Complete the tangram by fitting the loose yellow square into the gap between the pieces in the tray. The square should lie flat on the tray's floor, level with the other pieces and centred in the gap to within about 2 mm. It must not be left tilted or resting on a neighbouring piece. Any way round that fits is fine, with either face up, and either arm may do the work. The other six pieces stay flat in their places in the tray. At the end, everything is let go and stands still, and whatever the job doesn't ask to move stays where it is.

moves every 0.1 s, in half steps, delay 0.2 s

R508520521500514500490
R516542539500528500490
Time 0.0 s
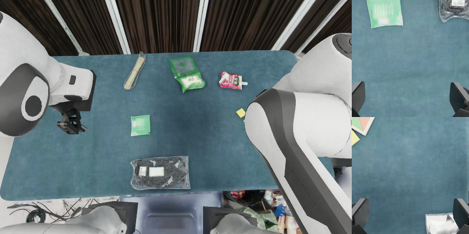C569 R559637294498600499494499400085e555550177 L435634301502600501498501400085e430551182

R519546543500530500493
R523564550496532499490
R525574558496534499490
R524578564496536499494
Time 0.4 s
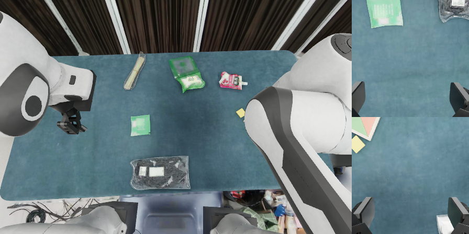C569 R561640298498600502484501401073e554548181 L435634301502600501498501400085e430551182

R525582570494536499490
R525584572494538501490
R524582575496538501490
R524584575496538501487
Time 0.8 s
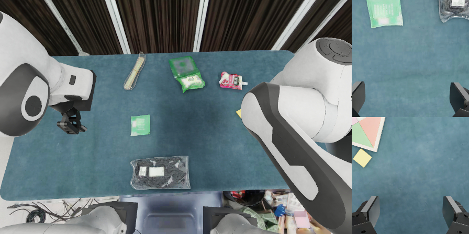C569 R565650306499600502468501405061e554545193 L435634301502600501498501400085e430551182

R522586573496538501490
R521586571496538501494
R521590571496538501500
R521592569496538501500
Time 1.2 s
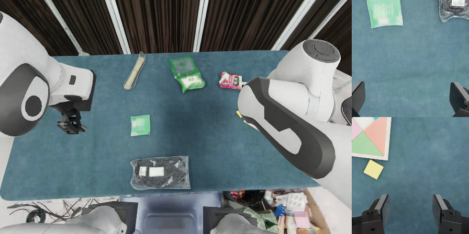C569 R569660315500600502451501413045e556543209 L435634301502600501498501400085e430551182

R522594567496538501500
R522596565496538501500
R521598563496538501500
R521596559496534499500
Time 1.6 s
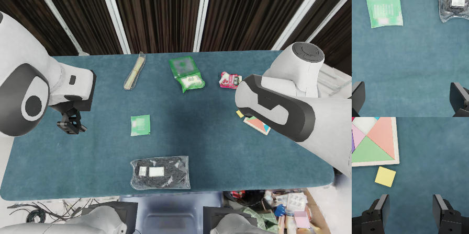C569 R572672323499600501436501423045e558544225 L435634301502600501498501400085e430551182

R516576546498526498500
R514568538498522498500
R513560532498520498500
R514554528498520498500
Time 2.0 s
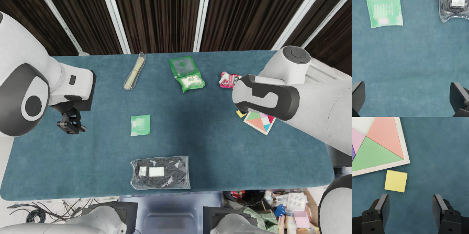C569 R574683330499600501425500434045e561547239 L435634301502600501498501400085e430551182

R513548524500518498500
R512544520500514498500
R510538516500512498500
R509536514500510498500
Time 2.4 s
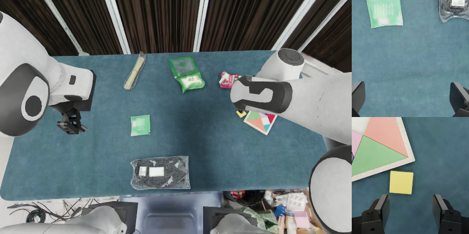C569 R575689333499600500420499441045e562550245 L435634301502600501498501400085e430551182

R509534514500510498500
R507532515500510498500
R507532515498508498500
R507528513498506498500
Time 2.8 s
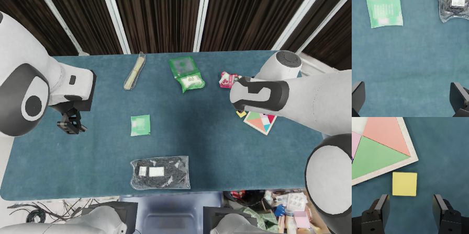C569 R576692334499600501417500444045e563552249 L435634301502600501498501400085e430551182

R504522511
R504518509
R504516507
R503514505
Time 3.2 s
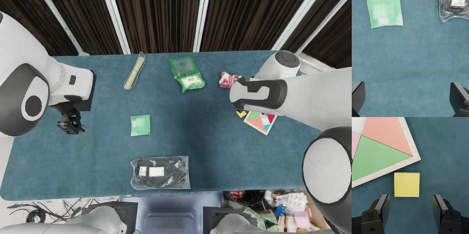C569 R576694335499600500416499446045e563553251 L435634301502600501498501400085e430551182

R503514504
R503514504
R501510504
R501506504
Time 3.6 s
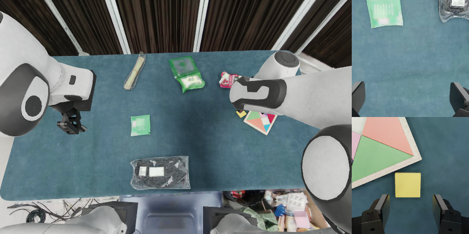C569 R577695335499600500415499447045e563553251 L435634301502600501498501400085e430551182

hold
hold
hold
hold
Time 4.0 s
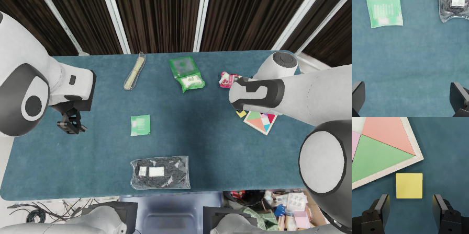C569 R577696336500600499415500447045e563554253 L435634301502600501498501400085e430551182

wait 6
R501514496
R503528495
R503532495
R503538495
R501540496
R501538496
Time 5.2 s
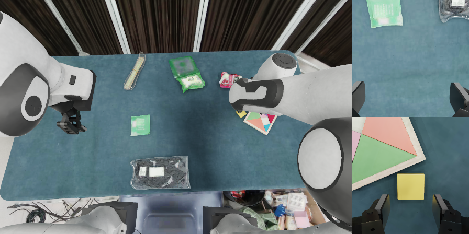C569 R577698336500600500415500447045e564555254 L435634302502600501498501400085e430551182

R502534498
R502526498
R502524500
R500524500
